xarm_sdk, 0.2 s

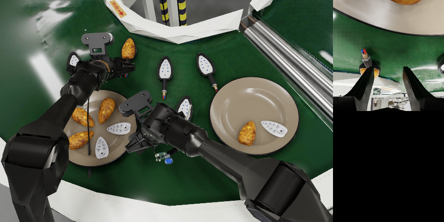R 341 121 33, 28 20 -94, -56 83 1, 79. L 566 260 42, 66 4 -75, -6 100 0, 46. Camera -12 -6 856, 46 10 -88, 4 -99 -10
right.set_servo_cartesian([341.4, 120.7, 32.6, 179.4, 20.1, -146.4])
right.set_gripper_position(784)
left.set_servo_cartesian([565.6, 259.7, 42.4, 179.9, 41.4, -176.8])
left.set_gripper_position(452)

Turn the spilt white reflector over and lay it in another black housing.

right.set_servo_cartesian([340.8, 120.0, 14.6, 179.9, 19.8, -146.3])
right.set_gripper_position(793)
left.set_servo_cartesian([565.6, 259.8, 42.4, 179.9, 41.4, -176.8])
left.set_gripper_position(458)
